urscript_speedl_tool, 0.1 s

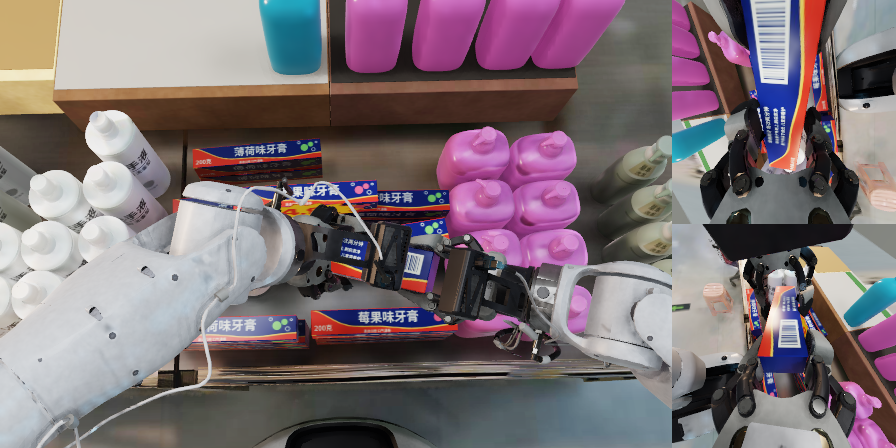R 85 746 148, -90 33 27, 24 -12 96, 52. L 14 769 168, 51 85 14, -17 26 -95, 55. Camera 1127, 0 97 26, 100 0 0

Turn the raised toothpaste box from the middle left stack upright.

speedl(in_tool([0.000, 0.004, 0.006, -0.03, -0.05, 1.76]), a=5) # right
rq_move(189) # right
speedl(in_tool([-0.003, -0.001, -0.009, 0.10, 0.06, 0.02]), a=5) # left
rq_move(93) # left
